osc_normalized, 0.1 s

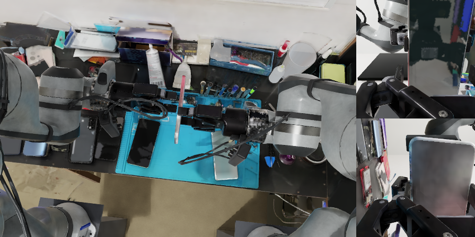R 315 -4 233, 1 100 0, 0 0 100, 74. L 348 6 234, -2 -100 0, 0 0 -100, 87. Camera 81 -28 961, 30 3 -95, 11 -99 0

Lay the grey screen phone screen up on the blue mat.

[0.000, 0.000, 0.000, 0.000, 0.000, 0.000, -0.19, 0.001, -0.018, 0.001, 0.000, 0.000, 0.000, -1.00]
